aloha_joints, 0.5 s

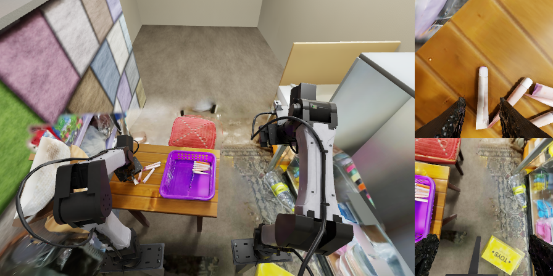R joints -14 78 98 -85 -6 -12, 276 -275 308, 43 0 -90, -1 -100 -1, 94. L joints 7 95 52 -30 -11 -30, 326 300 37, 25 21 -94, 62 -79 -1, 37. Camera -125 -19 810, 64 -4 -76, -5 -100 1
[0.121, 1.662, 0.909, -0.529, -0.187, -0.526, 0.40, -0.240, 1.359, 1.711, -1.479, -0.099, -0.209, 1.00]

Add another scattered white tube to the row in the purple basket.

[0.142, 1.655, 0.878, -0.446, -0.195, -0.492, 0.32, -0.240, 1.359, 1.711, -1.479, -0.099, -0.209, 1.00]
